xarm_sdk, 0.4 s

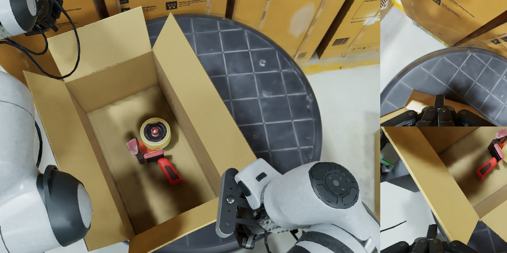R 178 -28 344, 2 29 -96, 96 -26 -6, 0. L 733 368 375, 25 -6 -97, 59 -78 20, 0. Camera 86 82 1164, 37 -5 -93, -12 -99 0
right.set_servo_cartesian([178.2, -28.2, 344.5, -176.4, -16.3, 73.7])
right.set_gripper_position(0)
left.set_servo_cartesian([733.3, 367.6, 375.4, 168.2, -9.4, 39.2])
left.set_gripper_position(5)

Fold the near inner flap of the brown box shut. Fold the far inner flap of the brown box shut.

right.set_servo_cartesian([229.5, -9.0, 346.2, -175.7, -16.5, 72.6])
left.set_servo_cartesian([719.2, 360.4, 337.4, 168.6, -8.3, 39.0])
left.set_gripper_position(0)
